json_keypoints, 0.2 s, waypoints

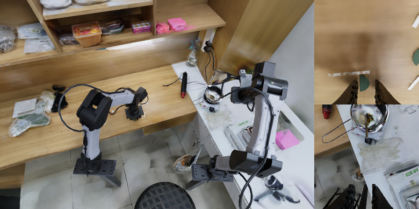R 271 -355 322, 46 1 -89, -2 -100 -3, 20. L 299 132 13, -2 1 -100, 33 -94 -2, 21. Camera -176 -2 917, 55 0 -84, 4 -100 3
{"right": {"points": [214.7, -356.3, 427.9, 270.9, -334.7, 322.2, 270.1, -374.6, 321.1]}, "left": {"points": [301.4, 130.6, 133.3, 305.8, 112.6, 13.0, 292.4, 151.0, 13.6]}}

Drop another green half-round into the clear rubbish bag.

{"right": {"points": [214.5, -356.2, 427.6, 270.8, -334.8, 322.0, 270.0, -374.7, 321.0]}, "left": {"points": [299.5, 132.2, 113.3, 298.3, 122.0, -7.2, 288.5, 150.2, -5.7]}}
